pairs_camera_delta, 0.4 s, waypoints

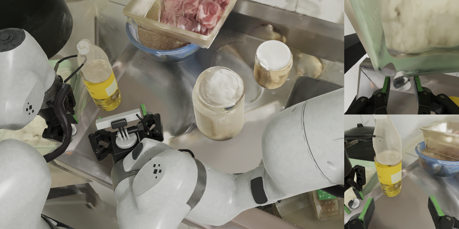R -109 -2 909, -23 -64 73, 95 -30 4, 91. L -253 36 1025, 11 50 86, 18 -86 48, 45. Camera 891, -11 -50 -86

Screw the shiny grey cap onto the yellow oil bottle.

R: position x=+0 y=+0 z=+0 grip=+1 | L: position x=-1 y=-1 z=-2 rotation rx=+0.3 ry=-0.2 rz=+0.7 grip=-37
